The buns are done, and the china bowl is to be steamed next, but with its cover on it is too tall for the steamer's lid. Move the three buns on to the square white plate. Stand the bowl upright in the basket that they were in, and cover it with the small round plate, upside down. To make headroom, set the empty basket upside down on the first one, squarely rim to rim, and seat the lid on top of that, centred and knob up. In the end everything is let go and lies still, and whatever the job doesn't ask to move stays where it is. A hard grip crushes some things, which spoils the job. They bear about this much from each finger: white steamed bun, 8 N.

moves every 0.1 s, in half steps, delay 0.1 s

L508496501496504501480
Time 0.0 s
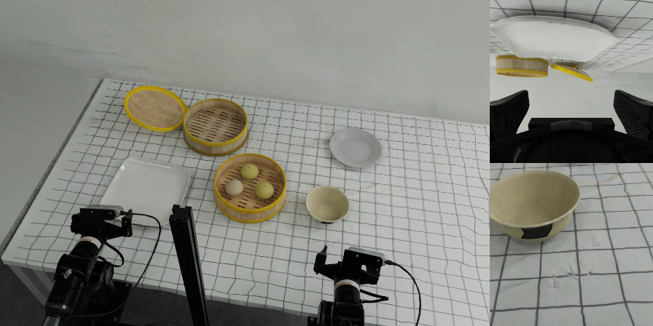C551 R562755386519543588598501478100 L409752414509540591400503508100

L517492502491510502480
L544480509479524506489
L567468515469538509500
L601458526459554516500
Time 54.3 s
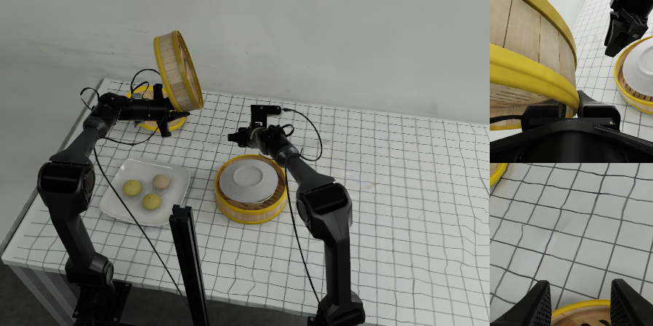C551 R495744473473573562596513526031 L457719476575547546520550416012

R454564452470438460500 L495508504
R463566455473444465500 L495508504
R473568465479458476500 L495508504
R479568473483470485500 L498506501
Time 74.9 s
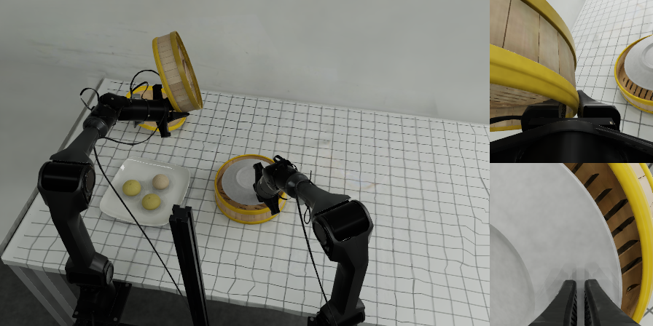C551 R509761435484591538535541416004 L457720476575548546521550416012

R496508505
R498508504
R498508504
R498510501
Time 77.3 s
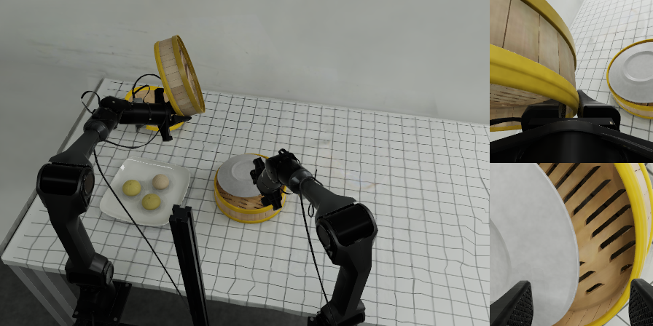C551 R508750433478590536541543419051 L461719469578546543521546414012

R468334511539456528500 L580448371493508470490
R469328509546452528500 L578448358491510469490
R471324505552452526500 L570452351489510468490
R476336501553456520500 L557458361490512470490
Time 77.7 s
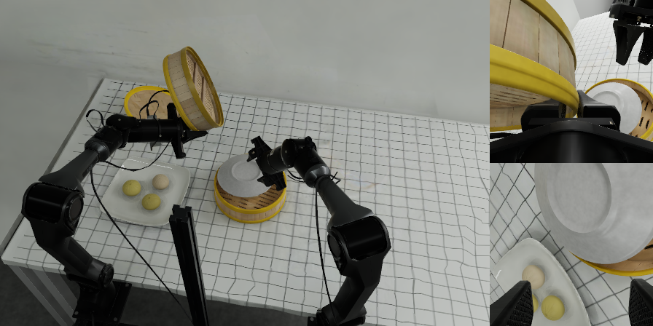C551 R504727436455577546549564441051 L474712446587534535521538410012

R480348497552462518500 L546462372489512473490
R487380493540472512500 L531472406493508480490
R491406492532480509500 L519478433495504486490
R494438489519490505500 L507488467497502492490
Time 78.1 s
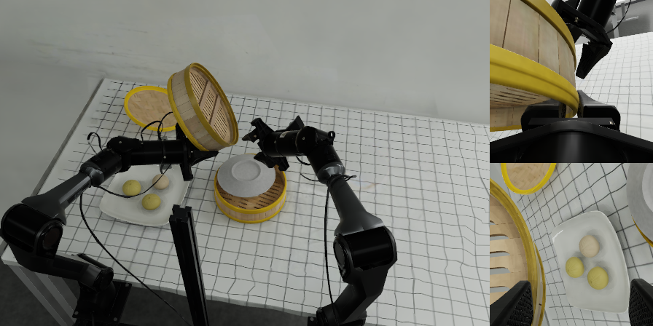C551 R501710437441562552552578465051 L481707428593525528520531407012

R497456490514494505500 L503492488
R500466490510498503500 L500496497
R501468492507498502500
R501470492507498502500
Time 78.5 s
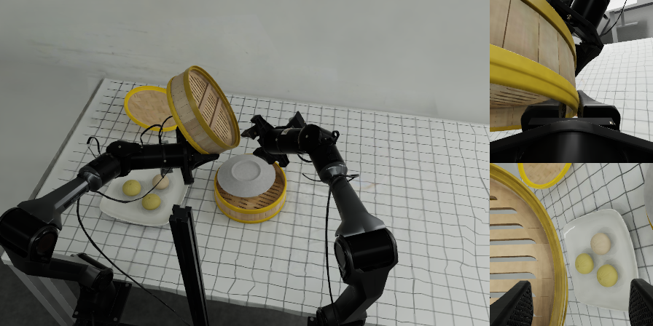C551 R501708437439560552552580468051 L481706427593524528521530407012

R501470492507498502500
R500476493507498502500
R499484496
R500492497
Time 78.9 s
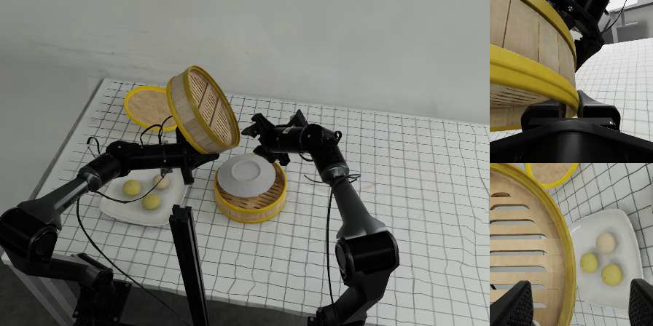C551 R501705436438558553551581471051 L481706426593524529521530407012

hold
hold
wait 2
R494504505497498500495
R488506507497496500495
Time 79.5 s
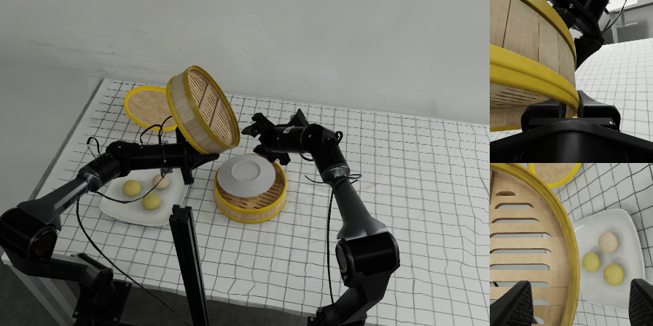C551 R501704436438558553551581472050 L481706426593524529521530407012

R474516515493492500495
R463532524490488500495
R453542528489486498495
R449544526490486500495
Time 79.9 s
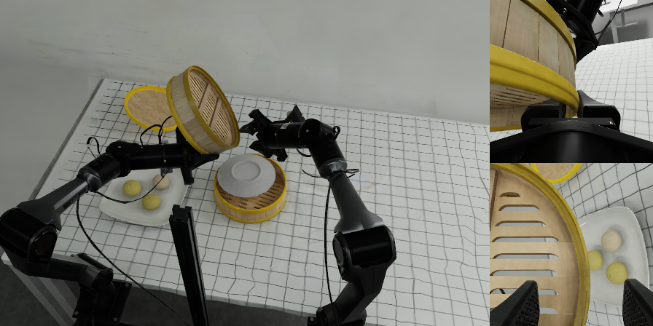C551 R497706440436559549552581472043 L481706426593524529521530407012

R459536519493492500495
R468528511494494499495
R480518507497498500495
R488512507499500498495
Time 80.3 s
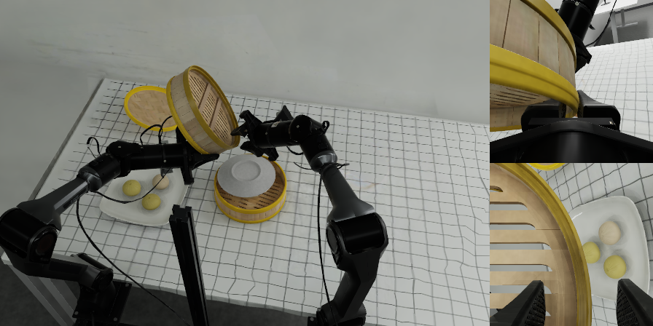C551 R493710442434560545553580471036 L481706426593524529521530407012

R492510506500500500495
R492510506500500500495
R492512506499500498495
R494512505499502498495
